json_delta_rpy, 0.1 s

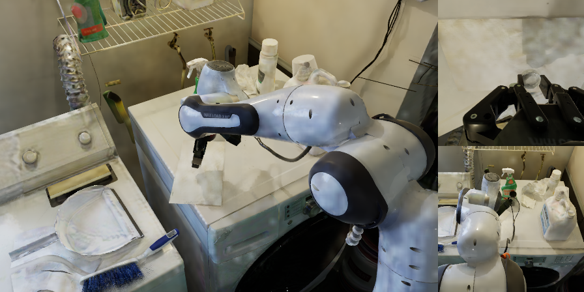R 651 189 143, 8 19 -98, -91 42 1, 32. Camera -90 392 925, 68 -25 -69, -35 -94 0

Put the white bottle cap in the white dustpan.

{"arm": {"position": {"x": -0.7, "y": 7.7, "z": 0.1}, "grip": 0.00}}
